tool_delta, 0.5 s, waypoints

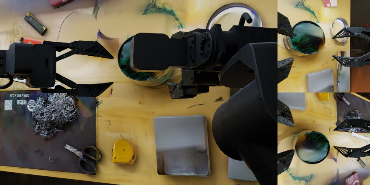R -222 637 65, -64 77 0, 1 1 100, 53. L -354 636 66, 65 76 -1, -1 0 -100, 48. Camera 718, -41 91 3, 91 42 0

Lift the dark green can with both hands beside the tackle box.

R504526505499501499497 L493474495501500500501
